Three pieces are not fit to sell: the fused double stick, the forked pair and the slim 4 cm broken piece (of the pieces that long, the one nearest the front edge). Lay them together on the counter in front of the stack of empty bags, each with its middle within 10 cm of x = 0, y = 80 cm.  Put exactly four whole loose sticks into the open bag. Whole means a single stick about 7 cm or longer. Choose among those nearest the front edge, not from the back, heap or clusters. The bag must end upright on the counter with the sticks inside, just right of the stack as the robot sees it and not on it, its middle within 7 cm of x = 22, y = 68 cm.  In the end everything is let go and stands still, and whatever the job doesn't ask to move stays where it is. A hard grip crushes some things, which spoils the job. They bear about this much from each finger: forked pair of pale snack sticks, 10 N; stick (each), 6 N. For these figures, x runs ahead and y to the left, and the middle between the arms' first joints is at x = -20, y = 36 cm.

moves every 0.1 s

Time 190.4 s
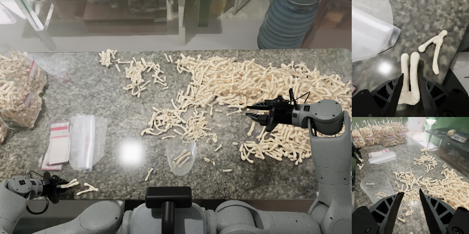C564 R561709355424553537544500590032e612704257 L370794301540589524552500414026e375686232

L499505499
L499504499
L500504500
L500505500
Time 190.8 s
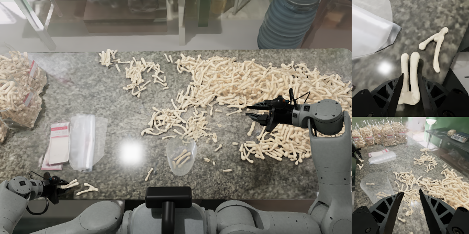C564 R561709355424553537544500590032e612704257 L370796300540589524552500414026e375686233

L501505500
L501505500
L501505500
L501505500
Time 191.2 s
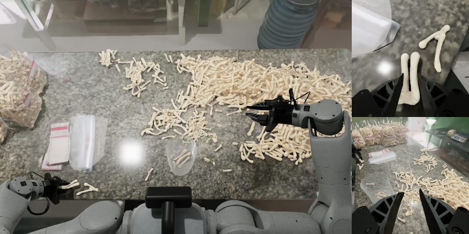C564 R561709355424553537544500590032e612704257 L370798300540589524552500414026e374687234

L501504500
L500504500
L500505500
L501504500
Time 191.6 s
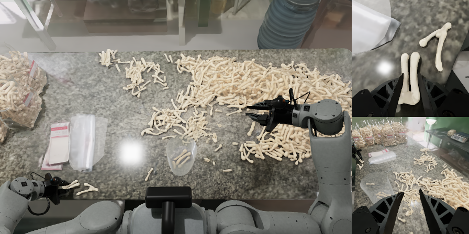C564 R561709355424553537544500590032e612704257 L369799300540589524552500414026e374687235

L501502500500501499508
L501501500500501500508
L501501500500501500505
hold
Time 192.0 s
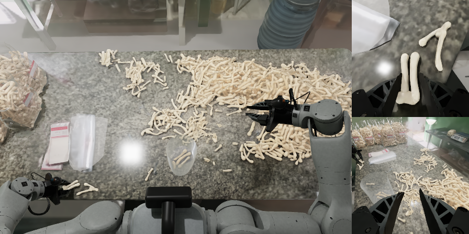C564 R561709355424553537544500590032e612704257 L370799300540589524551500414033e374687234

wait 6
L502487500
L503473500
L517465504503499497500
L533464505505499494500
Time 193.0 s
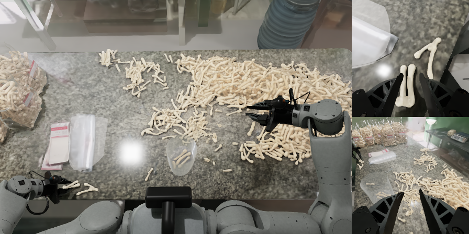C564 R561709355424553537544500590032e612704257 L375789301543587525550499414033e377683230

L542466504504499493500
L544468504504499494500
L545468504505500494500e514481485
L545468505505500493500e514481487
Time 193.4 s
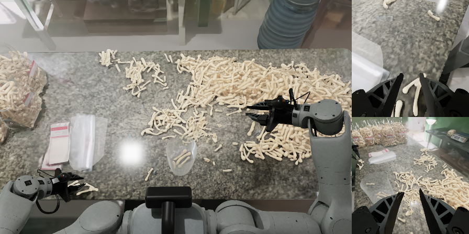C564 R561709355424553537544500590032e612704257 L394776303552580530551500414033e382677222

L544470502504500493500
L544470503504499493500
L530478503503499496500
L517488502502500498500
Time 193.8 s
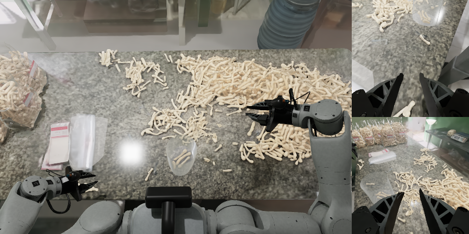C564 R561709355424553537544500590032e612704257 L409767303558574534551499414033e386673218

L513492502502500498500
L513492502
L513492502502499498500
L513492502502499498500
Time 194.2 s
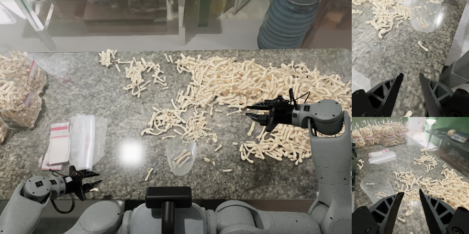C564 R561709355424553537544500590032e612704257 L415764304560572535551500414033e388673216

L513493502502499498500e504494499
L510494502e503495500
L510498500500500498500
L512501501
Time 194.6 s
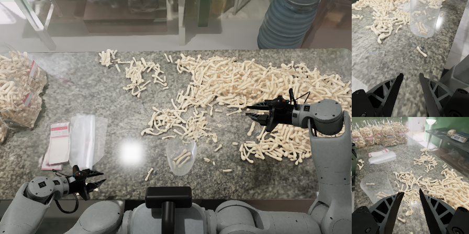C564 R561709355424553537544500590032e612704257 L419762305562570537551500414033e389672216

L515503501501500498500
L516503501502500497500
L516503501502500497500
L516503501
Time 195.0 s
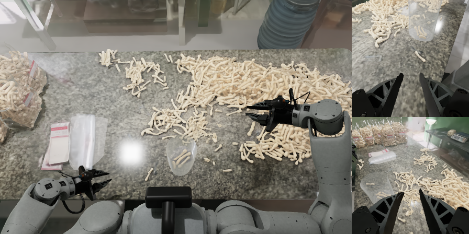C564 R561709355424553537544500590032e612704257 L425764305564567538552500414033e388673216

L516503501501500498500
L511502501
L510504501501501498500
L511507501502500498500
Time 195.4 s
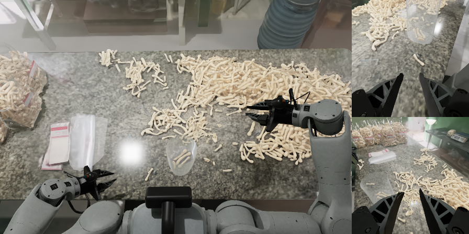C564 R561709355424553537544500590032e612704257 L429766306565565539552500414033e386674218

L513509501
L513509500501500498500
L513509500501501497500
L513509500
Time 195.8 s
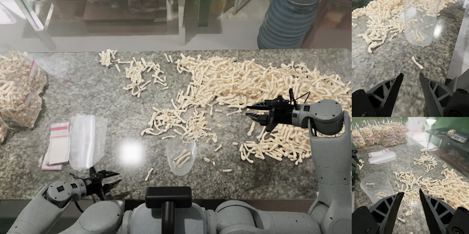C564 R561709355424553537544500590032e612704257 L434769306567562541552500414033e384676220

L512509500500500498500
L510507500
L510508500501500498500
L512509500e493503512
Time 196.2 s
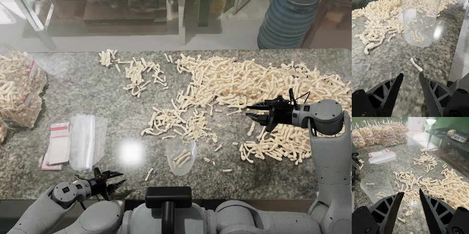C564 R561709355424553537544500590032e612704257 L438773307568560542552500415033e381678223

L513510499501500498500e493503513
L513509499
L512510499500500498500
L512509500500500498500
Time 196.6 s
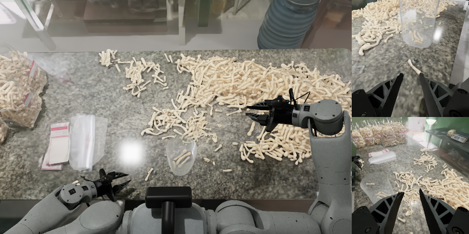C564 R561709355424553537544500590032e612704257 L443777307569558542552500415033e378681228

L512509500501500498500
L509508500
L510508500500500498500
L510509501500500498500
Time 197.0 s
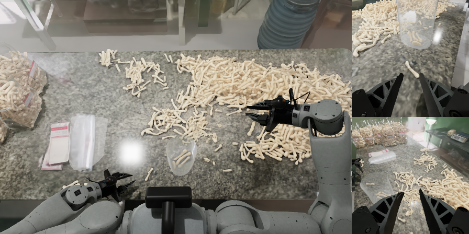C564 R561709355424553537544500590032e612704257 L447780307571556543552500415033e376684232

L511510500501501498500
L510509500
L509508500500500498500
L508507500
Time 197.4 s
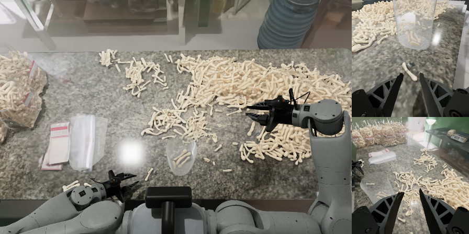C564 R561709355424553537544500590032e612704257 L451783307572554543552500414033e373688236

L507506500
L507506500501500499500
L506506500
L505505500
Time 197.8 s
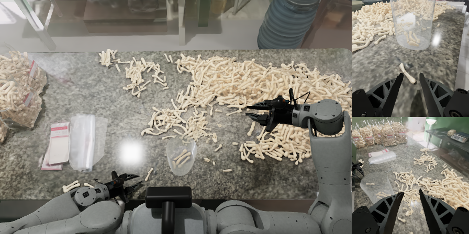C564 R561709355424553537544500590032e612704257 L453786308573552544552500414033e372691239

L503503500
L502503500
L503504500500500499500
L503504500
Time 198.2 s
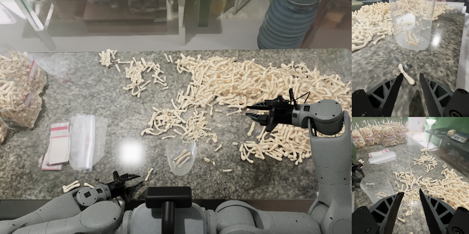C564 R561709355424553537544500590032e612704257 L455787308573552544551500414033e372692240

L503504500
L503503501
L503503500
L502503500501499500500
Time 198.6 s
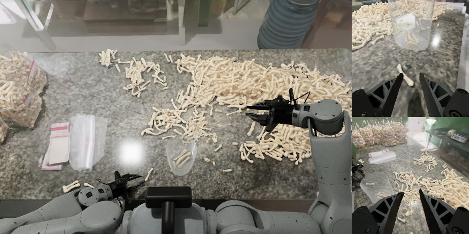C564 R561709355424553537544500590032e612704257 L456788308574551544552500414033e371694242

L502504500
L503503500
L503503500500500499500
L503503500
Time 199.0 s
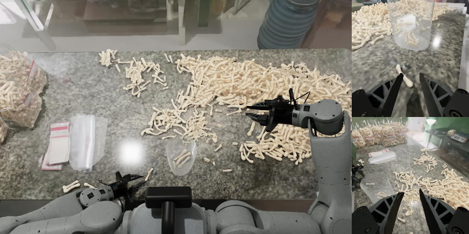C564 R561709355424553537544500590032e612704257 L457789308574550545552500415033e371695243

L503503500
L503503500
L502503500
L500502500
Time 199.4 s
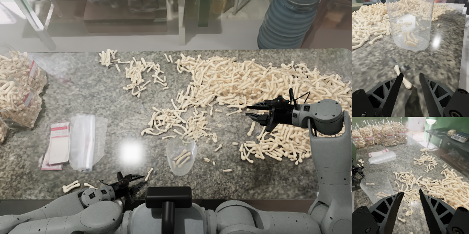C564 R561709355424553537544500590032e612704257 L458790308574550545552500415033e371696245

hold
hold
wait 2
L500503501500492500488
L501506503500484500488
